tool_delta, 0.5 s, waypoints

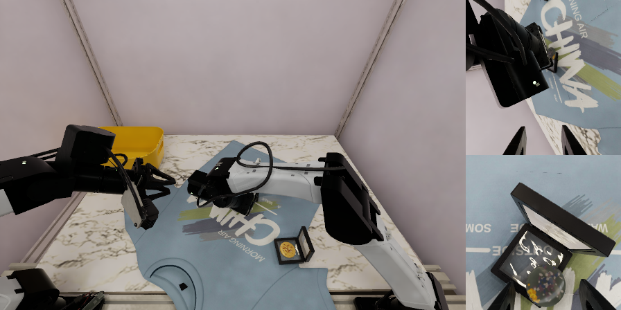R 39 516 384, 33 78 54, 85 0 -53, 59. L -163 366 310, 75 56 35, -50 83 -24, 33. Camera 561, 1 64 77, 100 -1 0

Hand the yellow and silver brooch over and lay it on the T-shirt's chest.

R482503522500499499501 L500500500500500500499
